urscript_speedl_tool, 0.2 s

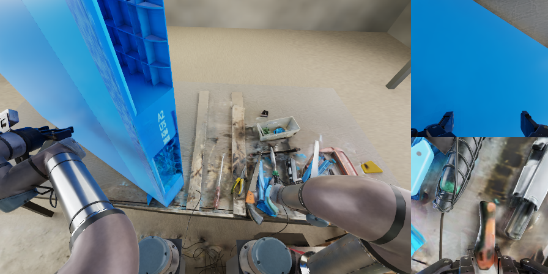R 493 976 304, 0 100 0, 96 0 26, 28. L -542 526 449, 2 56 83, -100 0 3, 87. Camera 990, 2 78 62, 100 -2 0

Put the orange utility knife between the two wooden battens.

speedl(in_tool([-0.001, -0.001, -0.047, 0.00, 0.00, 0.00]), a=5) # right
rq_move(255) # right
speedl(in_tool([0.000, 0.000, 0.000, 0.00, 0.00, 0.00]), a=5) # left
rq_move(0) # left
